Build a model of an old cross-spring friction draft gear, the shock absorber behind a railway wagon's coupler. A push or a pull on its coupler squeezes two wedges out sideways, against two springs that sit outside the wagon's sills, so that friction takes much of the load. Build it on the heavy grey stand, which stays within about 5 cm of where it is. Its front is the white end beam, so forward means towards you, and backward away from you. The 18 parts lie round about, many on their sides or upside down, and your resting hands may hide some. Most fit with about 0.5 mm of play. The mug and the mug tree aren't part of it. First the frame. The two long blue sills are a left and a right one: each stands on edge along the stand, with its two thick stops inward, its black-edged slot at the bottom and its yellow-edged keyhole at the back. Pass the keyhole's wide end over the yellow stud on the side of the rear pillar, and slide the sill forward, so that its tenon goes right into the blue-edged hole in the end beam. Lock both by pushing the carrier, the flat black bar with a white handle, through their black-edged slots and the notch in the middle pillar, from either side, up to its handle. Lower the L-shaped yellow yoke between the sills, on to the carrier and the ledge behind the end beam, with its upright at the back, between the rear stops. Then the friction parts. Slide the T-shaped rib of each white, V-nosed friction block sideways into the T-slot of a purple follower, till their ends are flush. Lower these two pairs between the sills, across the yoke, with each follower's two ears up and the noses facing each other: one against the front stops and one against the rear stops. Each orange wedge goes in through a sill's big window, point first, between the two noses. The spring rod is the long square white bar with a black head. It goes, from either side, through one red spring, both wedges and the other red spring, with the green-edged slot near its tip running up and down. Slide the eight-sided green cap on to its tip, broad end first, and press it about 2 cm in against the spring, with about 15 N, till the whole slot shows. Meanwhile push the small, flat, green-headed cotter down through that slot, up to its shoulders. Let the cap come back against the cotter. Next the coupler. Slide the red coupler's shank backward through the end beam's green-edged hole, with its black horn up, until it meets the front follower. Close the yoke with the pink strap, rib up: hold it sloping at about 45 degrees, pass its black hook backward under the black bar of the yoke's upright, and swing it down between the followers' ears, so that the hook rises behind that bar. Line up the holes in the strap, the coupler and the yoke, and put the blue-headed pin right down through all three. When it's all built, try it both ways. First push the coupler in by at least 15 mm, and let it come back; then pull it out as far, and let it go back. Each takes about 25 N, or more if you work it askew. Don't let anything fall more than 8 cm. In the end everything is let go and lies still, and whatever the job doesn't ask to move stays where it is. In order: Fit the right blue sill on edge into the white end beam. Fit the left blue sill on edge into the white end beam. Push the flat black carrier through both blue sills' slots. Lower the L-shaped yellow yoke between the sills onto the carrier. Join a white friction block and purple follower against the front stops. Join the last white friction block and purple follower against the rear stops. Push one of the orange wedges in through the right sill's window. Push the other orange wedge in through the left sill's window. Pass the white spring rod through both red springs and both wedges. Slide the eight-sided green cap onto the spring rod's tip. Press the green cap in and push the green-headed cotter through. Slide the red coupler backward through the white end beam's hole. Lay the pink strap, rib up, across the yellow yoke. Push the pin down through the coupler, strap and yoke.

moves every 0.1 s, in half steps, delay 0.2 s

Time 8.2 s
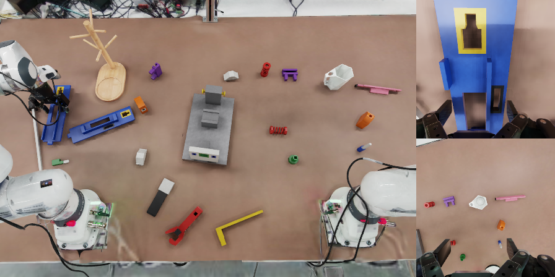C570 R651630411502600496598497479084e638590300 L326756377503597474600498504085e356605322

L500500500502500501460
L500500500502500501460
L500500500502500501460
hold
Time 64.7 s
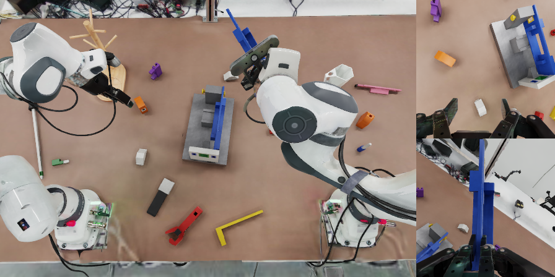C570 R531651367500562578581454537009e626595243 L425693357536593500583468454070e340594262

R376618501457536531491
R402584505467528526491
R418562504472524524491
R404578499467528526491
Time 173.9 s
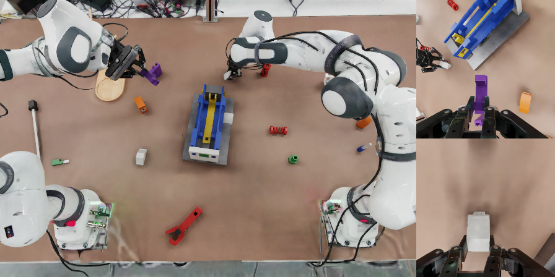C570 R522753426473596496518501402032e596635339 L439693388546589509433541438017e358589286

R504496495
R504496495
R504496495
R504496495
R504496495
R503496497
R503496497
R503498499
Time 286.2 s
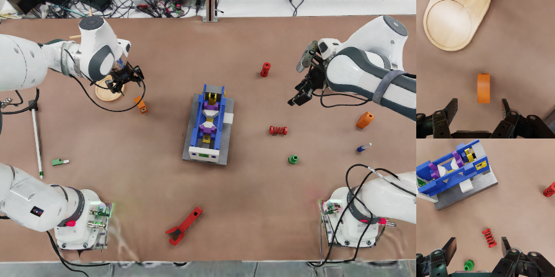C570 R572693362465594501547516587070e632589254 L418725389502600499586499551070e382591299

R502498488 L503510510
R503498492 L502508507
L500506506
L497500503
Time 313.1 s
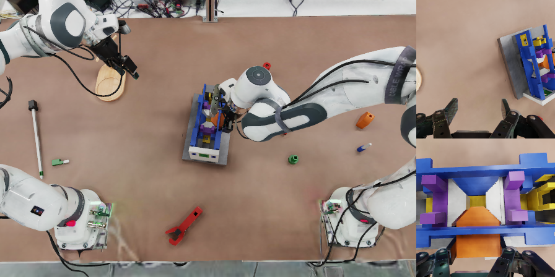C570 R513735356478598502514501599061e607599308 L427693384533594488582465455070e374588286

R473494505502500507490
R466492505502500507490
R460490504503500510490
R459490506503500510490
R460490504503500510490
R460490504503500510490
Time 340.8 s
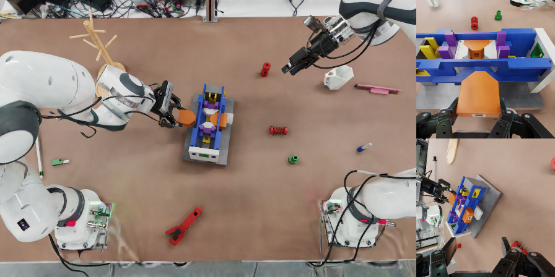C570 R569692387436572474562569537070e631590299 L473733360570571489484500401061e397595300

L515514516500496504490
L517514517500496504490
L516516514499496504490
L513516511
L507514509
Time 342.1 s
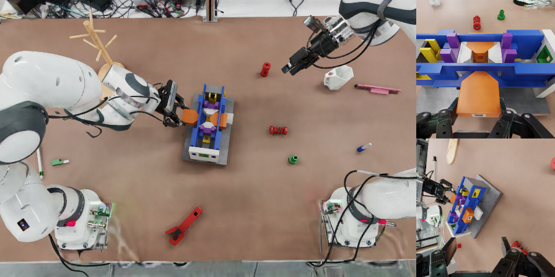C570 R569692387436572474562569537070e631590299 L477734361569572490486499401061e399596301

L508504501
L508504501499498497490
L508504501
L508502501503498499490
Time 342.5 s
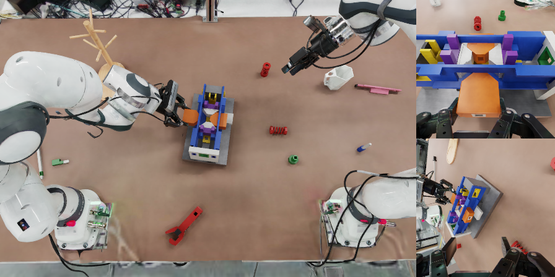C570 R569692387436572474562569537070e631590299 L478734361569571490486499401061e400597301

L509502499506498500490
L509502499506502502490
L509500499506506502490
L508502501502508501490
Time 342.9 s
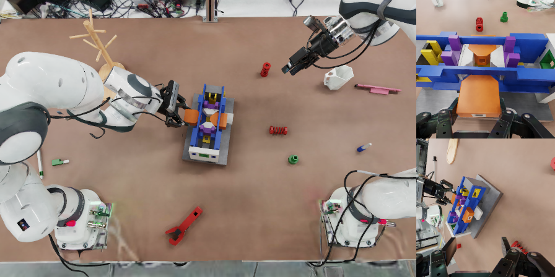C570 R569692387436572474562569537070e631590299 L479734361570571491489499401061e400597301

L508502503499510497490
L508504501497508497490
L507504498494506493490
L505504498495502496490
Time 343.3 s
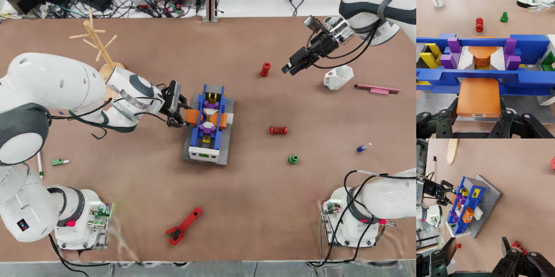C570 R569692387436572474562569537070e631590299 L481734361570571491488500401061e401597301

L503502497494500498490
L503502497497498501490
L505500498499498504490
L507500498500502504490
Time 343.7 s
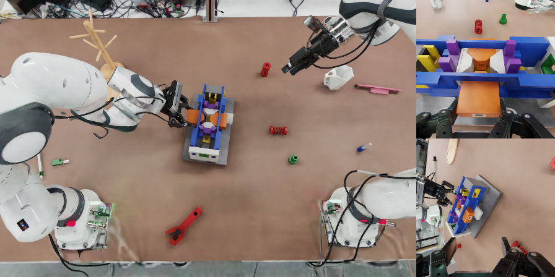C570 R569692387436572474562569537070e631590299 L482734361570570490488499401061e401598302

L509500499504506506490
L509502499506508502490
L508502501505510498490
L509504499503506497490
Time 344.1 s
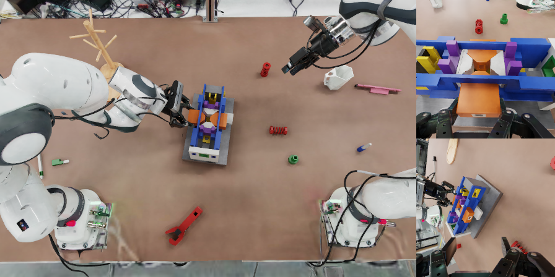C570 R569692387436572474562569537070e631590299 L483734361570571491488499401061e402598302

L507504498501504496490
L510502497
L512502496500502500490
L514502497
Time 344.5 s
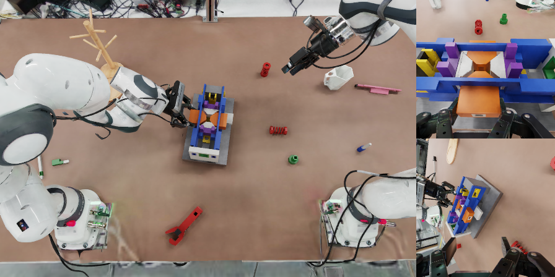C570 R569692387436572474562569537070e631590299 L484734361570571491487499401061e402598302

L516502497
L518500498500502500490
L520498497499502497490
L518498498
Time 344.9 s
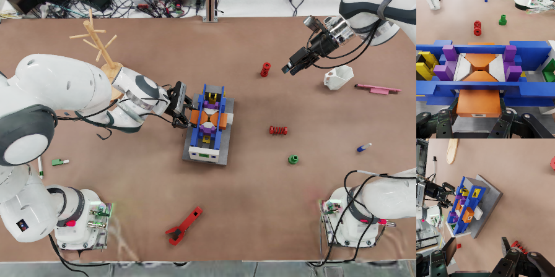C570 R569692387436572474562569537070e631590299 L486734360570571490486499401061e403598302

L521496495
L524494492
L525494490
L530492488497504497490
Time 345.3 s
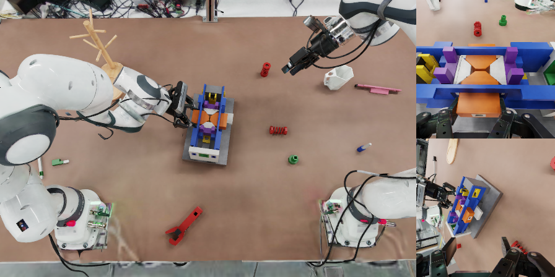C570 R569692387436572474562569537070e631590299 L487734360570570490486500401061e403598302

L535490487498504495490
L537490486498504495490
L537490486498504495490
L537490486498504495490
L537490486498504495490
L537490486498504495490
L537490486498504495490
L537490486498504495490
L537490486498504495490
L537490486498504495490
L513496494499502497490
L489502502499498502490
L491502501500500500525
L491502501500500500525
L491498501500500500525
L489494500500500500520
L478482502500500500508
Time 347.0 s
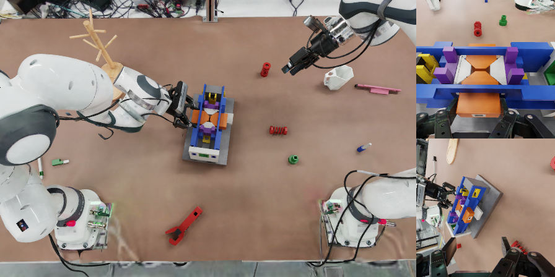C570 R569692387436572474562569537070e631590299 L487734360570571490486500401071e403598302

L466470505
L445452503
L426438498497500501500
L388436469489496507500
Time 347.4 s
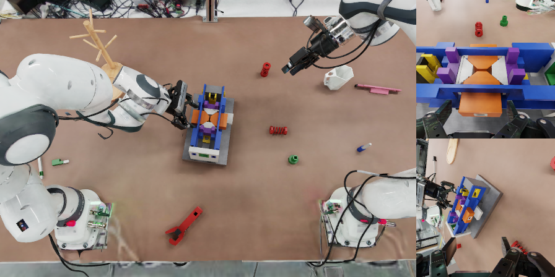C570 R569692387436572474562569537070e631590299 L486733362571570491487500401085e402598302

L357436443481490510500
L333450409474484514463
L322460386471480515463
L315472377468474518464
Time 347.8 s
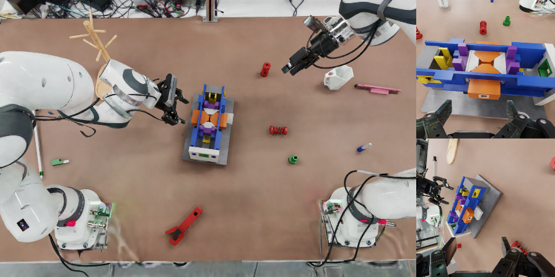C570 R569692387436572474562569537070e631590299 L475726362568573492493495400085e393593297

L312480380465470521478
L308484396464466523492
L306484412464462523500
L305486428463458525500
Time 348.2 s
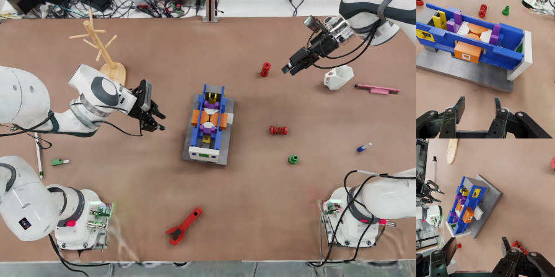C570 R569692387436572474562569537070e631590298 L451724349562578489509478403048e376588285

L306486435463456525500e425512355
L307488444462452527500e457516363
L308492453464450529500
L309496462465448532500
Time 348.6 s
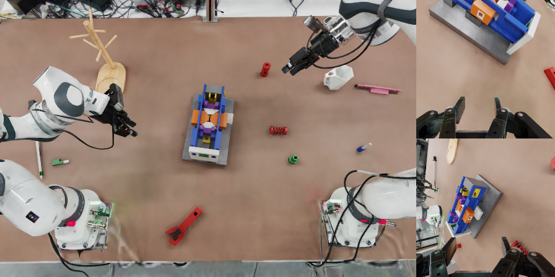C570 R569692387436572474562569537070e631590298 L423723343554583487535464414048e363587270

L312498465464446534500
L312500472465446536500
L313500476465444538500
L314498485467444539500
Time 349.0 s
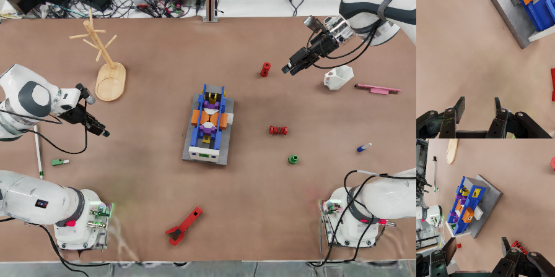C570 R569692387436572474562569537070e631590298 L395723341545588486563457435048e362589259

L313498493467444537500
L311500499469446538500
L309506504467446537500
L308512513468448535500
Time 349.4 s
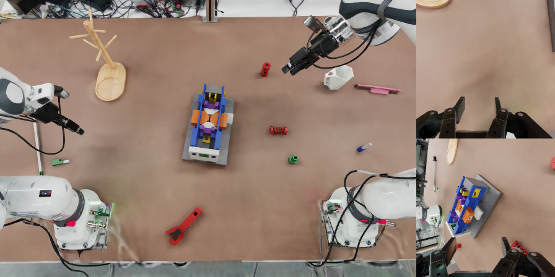C570 R569692387436572474562569537070e631590298 L366722342533594488588465468049e367588259

L307514521469448533500
L310518535471450532500
L310520547474452531500
L318526565476456530500
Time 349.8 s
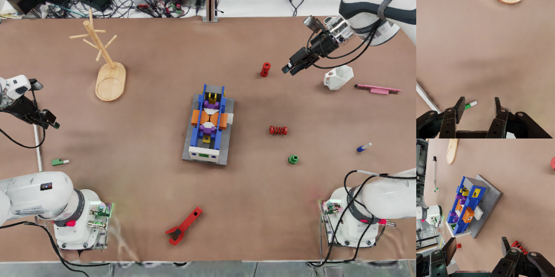C570 R569692387436572474562569537070e631590298 L343721346523596487597476495049e367587268

L324528578479460528500
L339536577480468525500
L353540570481474523500
L384548545483482517500
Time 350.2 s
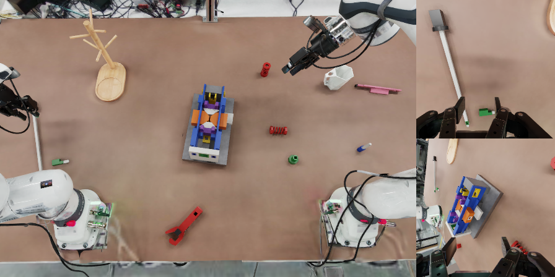C570 R569692387436572474562569537070e631590298 L320722358515598486597489521049e362588286

L411554523486488514500
L441554498488494509500
L464550482492496505500
L477534477492498504500
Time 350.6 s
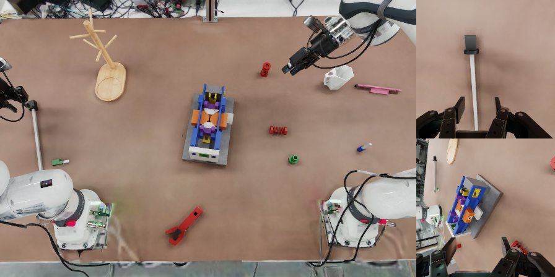C570 R569692387436572474562569537070e631590298 L305730369508598482595498532049e357594303

L481518476495498502500
L485506477
L484502479
L487502478
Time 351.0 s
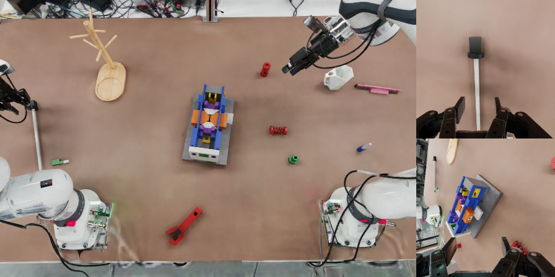C570 R569692387436572474562569537070e631590298 L304734369508598481595499532049e356596307

L487502478
L489502479
L492502482
L497502486
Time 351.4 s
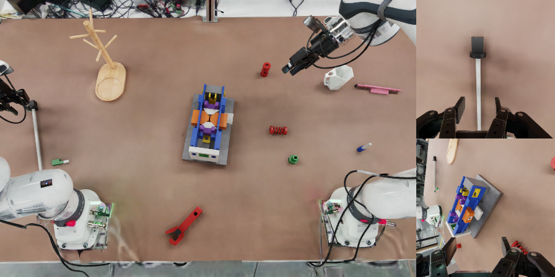C570 R569692387436572474562569537070e631590298 L303734368508598481594499534049e355596307

L500502487496504500500
L502502490
L502500494
hold
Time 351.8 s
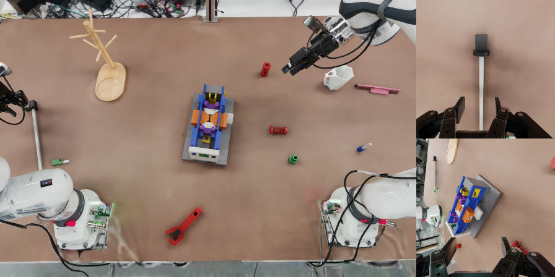C570 R569692387436572474562569537070e631590298 L302734366507598480594500533049e355596306

hold
hold
hold
L500528500501502498500
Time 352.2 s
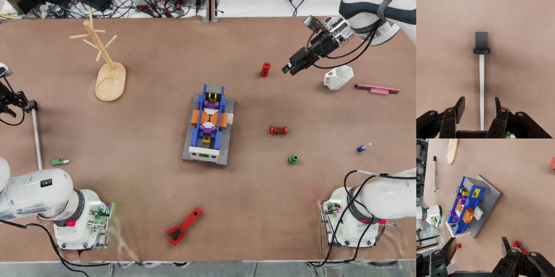C570 R569692387436572474562569537070e631590298 L302734366507597479594500533049e355596307

L497556497499504497500
L498576493
L500586494
L501578496
L504566500506500496500
L507550505508498496500
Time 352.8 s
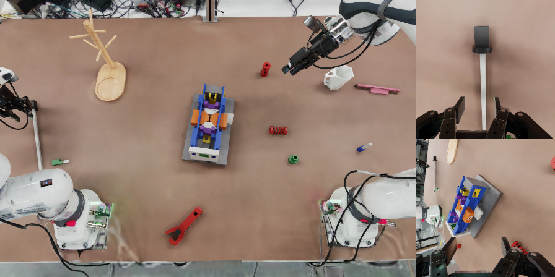C570 R569692387436572474562569537070e631590298 L302744363506597475595502531049e353599312

L508540507510498495500
L510532508510498495500
L510530508510496495500
L508528507508496495500
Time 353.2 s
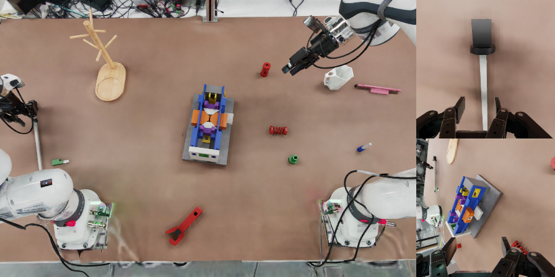C570 R569692387436572474562569537070e631590298 L302750361506597475595502530049e352602316

L508528507508496496500
L506526507508498496500
L507526509510498497500
L507520509510498495494
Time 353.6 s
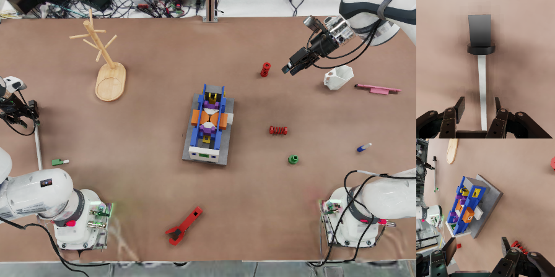C570 R569692387436572474562569537070e631590298 L302753361506597475595502530049e352603317

L507516509510496495494
L505512508508496495489
L505510510508496496494
L507508511508498496489
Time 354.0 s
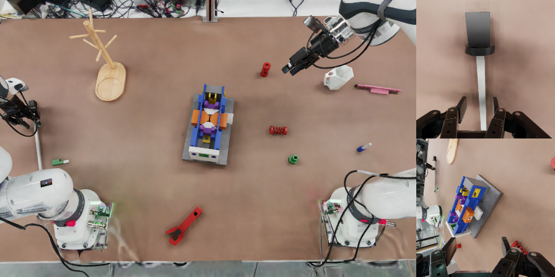C570 R569692387436572474562569537070e631590298 L302755361506597475595502530043e351603318

L506508513508498496494
L505506510508498496489
L502504505505498498494
L500502500503498499469
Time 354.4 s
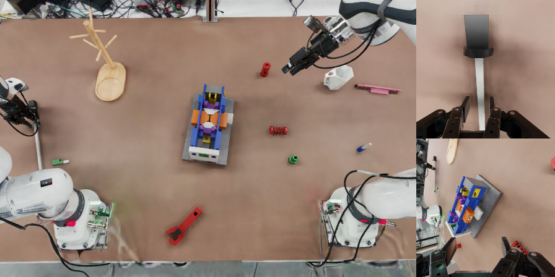C570 R569692387436572474562569537070e631590298 L303756362507597477595500531032e351604318

L500500500500500500474
L502498501500500500475
L501498503500500500489
L502498501500500500490
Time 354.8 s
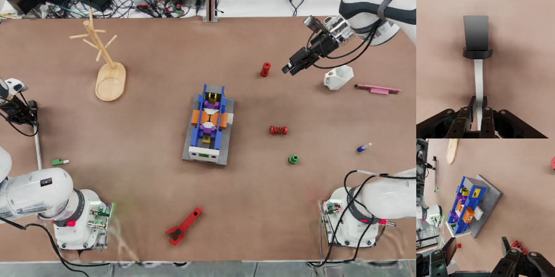C570 R569692387436572474562569537070e631590298 L303756362508597478595499531011e351604318

L502498501500500500490
L502498501500500500490
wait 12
L502480501
L502464501
L503436499500496500490
L503412492500494500490
L520392475500470504490
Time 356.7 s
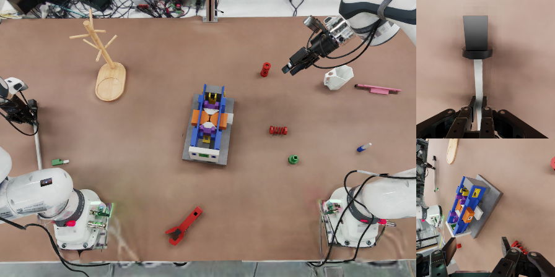C570 R569692387436572474562569537070e631590298 L303754363508598479595499531010e352602316

L539382459502446511490
L561394439503426514490
L576408428503418514490
L581426423503414514490
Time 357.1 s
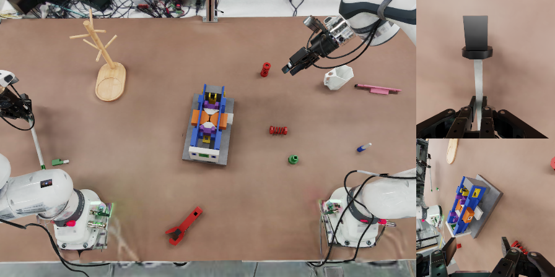C570 R569692387436572474562569537070e631590298 L306742363510598483589499546010e355596307

L578438426504412512490
L573446440506410513490
L571452452507410511490
L568460478507408511490
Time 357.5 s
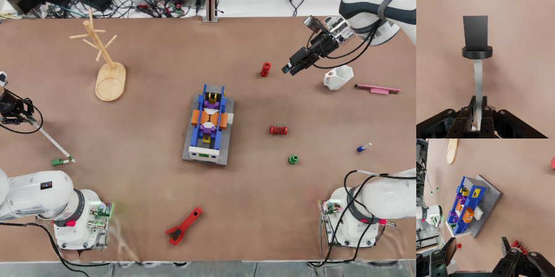C570 R569692387436572474562569537070e631590298 L319731355512599489560501580010e361589288

L568466500507410509490
L547484530505408508490
L526500552507408505490
L497518567506406500490
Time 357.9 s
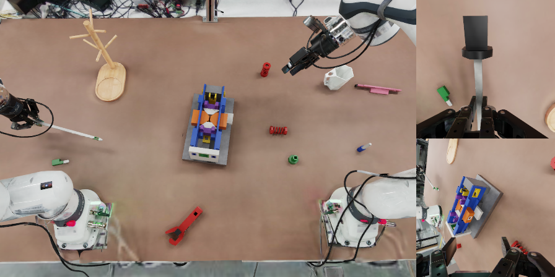C570 R569692387436572474562569537070e631590298 L331727353512599498518500598010e365587273

L476534572505406498490
L456548573502406494490
L444558577500406494490
L434564587499406491490
